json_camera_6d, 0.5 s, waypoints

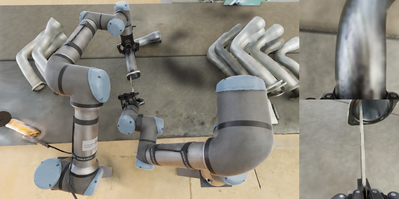R -88 0 969, 3 -35 94, 96 -24 -12, 6. L -131 -292 1083, 4 61 79, 99 -15 6, 58. Camera 970, 2 -40 -91
{"right": {"position": [-0.088, 0.000, 0.969], "rotation": [-0.264, -0.905, -0.332, 0.964, -0.236, -0.122], "gripper": 0.006}, "left": {"position": [-0.131, -0.292, 1.083], "rotation": [-0.158, -0.780, 0.606, 0.987, -0.150, 0.064], "gripper": 0.058}}

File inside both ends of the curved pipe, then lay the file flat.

{"right": {"position": [-0.068, 0.018, 0.956], "rotation": [-0.274, -0.904, -0.329, 0.961, -0.241, -0.136], "gripper": 0.000}, "left": {"position": [-0.131, -0.292, 1.083], "rotation": [-0.159, -0.780, 0.606, 0.986, -0.150, 0.065], "gripper": 0.018}}
